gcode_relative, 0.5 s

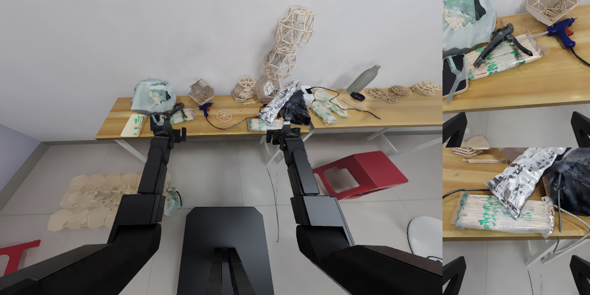R 609 -275 145, 83 -12 -54, -4 -99 15, 99. L 617 268 157, 85 7 -51, 1 -99 -13, 99. Base. Camera 217 24 659, 50 0 -87, 0 -100 0

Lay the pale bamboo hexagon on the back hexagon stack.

T1 G91 G1 X0.0 Y0.0 Z0.0 A0.0 B0.0 C0.0 S99.4
M100 (base) 24.7 4.3 0.0
